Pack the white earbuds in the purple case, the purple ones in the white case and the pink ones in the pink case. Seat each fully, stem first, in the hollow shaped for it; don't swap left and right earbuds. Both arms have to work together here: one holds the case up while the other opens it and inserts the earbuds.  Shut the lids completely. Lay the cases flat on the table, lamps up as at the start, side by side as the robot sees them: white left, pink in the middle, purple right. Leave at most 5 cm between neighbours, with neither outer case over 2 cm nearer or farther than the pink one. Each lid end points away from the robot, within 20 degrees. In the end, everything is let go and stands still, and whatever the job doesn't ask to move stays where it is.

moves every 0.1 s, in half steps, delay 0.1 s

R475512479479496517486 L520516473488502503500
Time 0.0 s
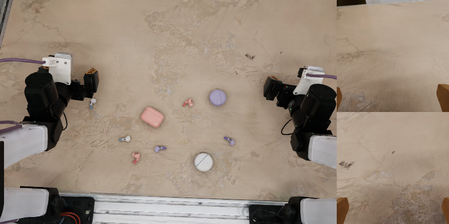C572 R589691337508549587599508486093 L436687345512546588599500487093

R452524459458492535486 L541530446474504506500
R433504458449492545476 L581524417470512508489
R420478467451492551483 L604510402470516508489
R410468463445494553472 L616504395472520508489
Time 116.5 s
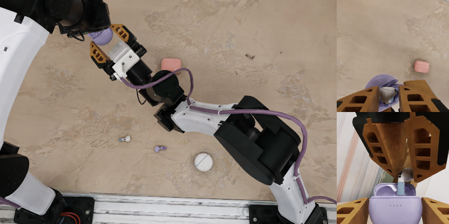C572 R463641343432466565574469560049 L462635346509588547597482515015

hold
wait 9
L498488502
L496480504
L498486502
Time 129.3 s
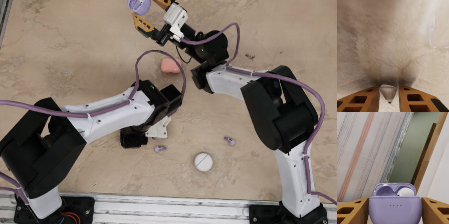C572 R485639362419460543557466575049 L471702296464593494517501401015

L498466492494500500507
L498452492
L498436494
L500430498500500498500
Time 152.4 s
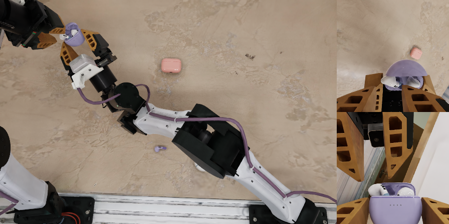C572 R445648346447456572584462538049 L439646343544587521575452545021

L506504506502506494500
L504500506502506494500
L504500504502506494500
L506500504502504494500
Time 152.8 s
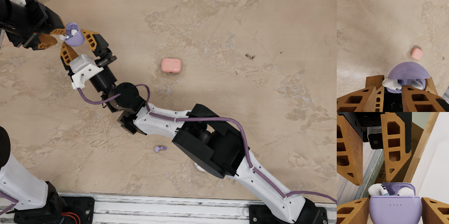C572 R445648346447456572584462538049 L439647343544587521575452545021

L506502504502504494500
L504502504
L502504504
L500506502
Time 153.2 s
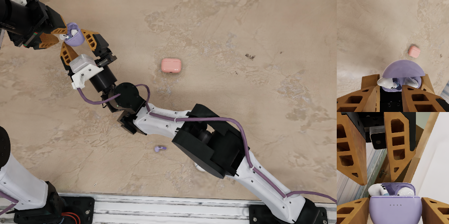C572 R445648346447456572584462538049 L440646343546586522575449542021

L498506502
L498506502
L496506500
L496506500
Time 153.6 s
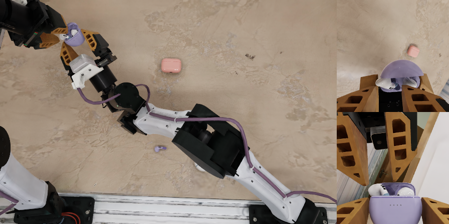C572 R445648346447456572584462538049 L441646344547586522575448541021

L498504500
hold
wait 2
L500500500498500500506
L500500500500500500506
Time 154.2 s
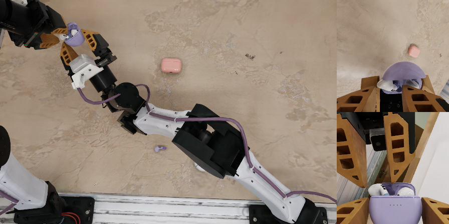C572 R445648346447456572584462538049 L440647344547586521575449542022

L496502502
L494500502
L496504504
L500506504
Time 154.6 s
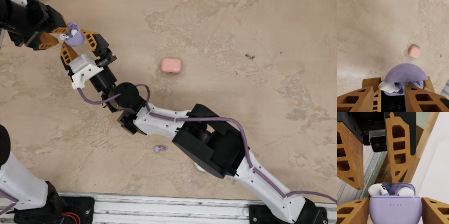C572 R445648346447456572584462538049 L440647344547586521575449542027

L504510502
L506510500
L506506500
L504498500
